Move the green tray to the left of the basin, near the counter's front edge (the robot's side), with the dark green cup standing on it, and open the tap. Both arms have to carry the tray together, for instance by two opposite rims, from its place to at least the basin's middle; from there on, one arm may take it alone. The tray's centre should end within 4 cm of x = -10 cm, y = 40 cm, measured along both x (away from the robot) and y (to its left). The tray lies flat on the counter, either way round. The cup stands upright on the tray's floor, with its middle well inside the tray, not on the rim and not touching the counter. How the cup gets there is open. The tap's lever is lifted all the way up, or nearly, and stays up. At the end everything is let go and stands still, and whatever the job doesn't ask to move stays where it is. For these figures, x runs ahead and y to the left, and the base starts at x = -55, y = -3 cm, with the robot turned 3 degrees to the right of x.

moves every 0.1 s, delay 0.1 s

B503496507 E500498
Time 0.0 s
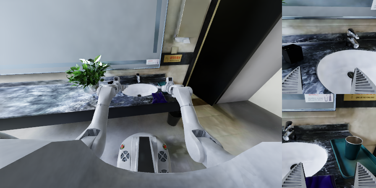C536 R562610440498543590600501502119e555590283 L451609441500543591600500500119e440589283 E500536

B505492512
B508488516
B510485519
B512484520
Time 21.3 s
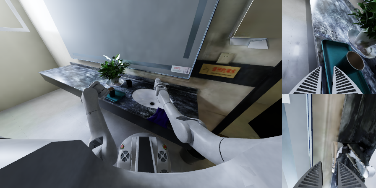C536 R548605463508521597499598479035e542579293 L411615405465563569560458568024e454595273 E500536

R487504476 L502499500
R484502468
R485501469e503520470
R489503474e506516476
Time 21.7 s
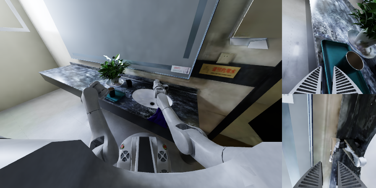C536 R541605453507521598499598479035e542585285 L411614406466563570560458568024e456595273 E500536

R499503486
R500504494
R499502498
R499501499
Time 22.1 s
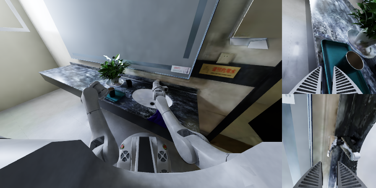C536 R541605450508521597499598479035e542587280 L411614405466563570560458568024e456595273 E500536

R499501499
R499502499
R499501499
hold
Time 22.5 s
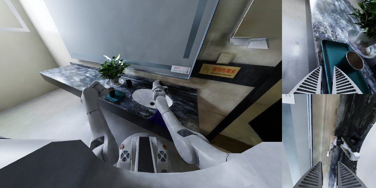C536 R541606449508521597499598479035e543588280 L411614405466563570560458568024e456595273 E500536

hold
hold
hold
hold
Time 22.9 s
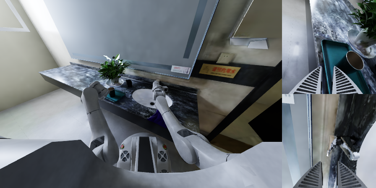C536 R541606449508521597499598479035e543588280 L411614405466563570560458568024e456595273 E500536

hold
hold
hold
hold
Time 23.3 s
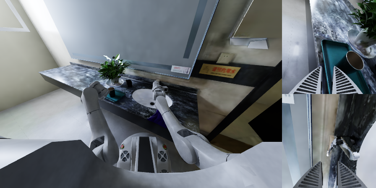C536 R541606449508521597499598479035e543588280 L411614405466563570560458568024e456595273 E500536

done
